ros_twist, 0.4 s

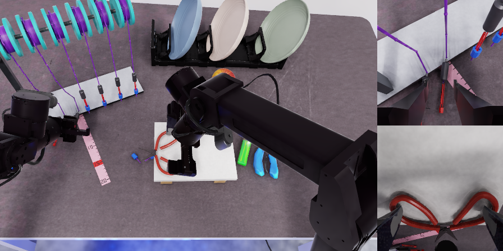R 306 -33 85, 0 35 -94, -100 -2 0, 91. L 393 225 58, 68 -9 -72, -12 -99 0, 31. Camera 8 -19 712, 50 -8 -86, -3 -100 8

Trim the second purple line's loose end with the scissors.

right_twist: {linear: {x: 0.000, y: 0.000, z: 0.000}, angular: {x: 0.00, y: 0.00, z: 0.00}}
right_gripper: {position: 0.092}
left_twist: {linear: {x: -0.028, y: 0.002, z: 0.021}, angular: {x: -0.01, y: -0.13, z: 0.00}}
left_gripper: {position: 0.032}
